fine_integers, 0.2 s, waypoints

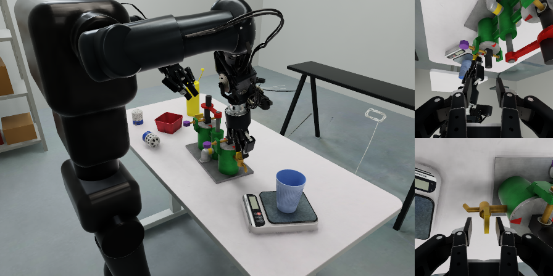R 404 -163 127, 21 4 -98, 12 99 7, 38. L 339 39 272, 31 -64 -71, 90 43 1, 39. Camera -171 -833 652, 48 73 -48, 84 -55 0
40450,-16295,12681,1924,29298,812,3772,33926,3901,27214,12912,20462,-5295,3892

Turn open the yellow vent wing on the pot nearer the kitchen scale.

40833,-15705,12166,1869,29346,832,3826,33914,3895,27226,12911,20458,-5290,3807
